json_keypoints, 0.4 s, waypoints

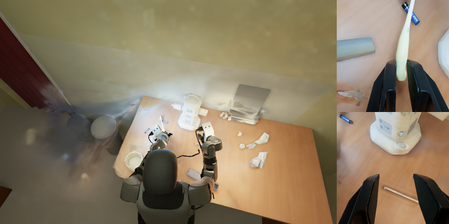R 348 -191 152, 68 28 -68, 37 -93 -1, 38. L 395 26 48, 73 -5 -69, 41 -77 49, 11. Camera -128 -25 1074, 56 3 -83, 5 -100 0
{"right": {"points": [266.7, -224.7, 232.9, 337.6, -164.3, 151.9, 359.3, -218.1, 151.6]}, "left": {"points": [308.0, 31.3, 130.8, 401.6, 13.9, 56.0, 388.8, 37.6, 40.9]}}

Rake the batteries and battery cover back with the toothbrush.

{"right": {"points": [266.8, -224.9, 232.8, 337.4, -164.0, 151.9, 359.5, -218.4, 151.5]}, "left": {"points": [331.3, 24.7, 128.7, 424.8, 11.6, 53.9, 416.8, 26.9, 43.9]}}
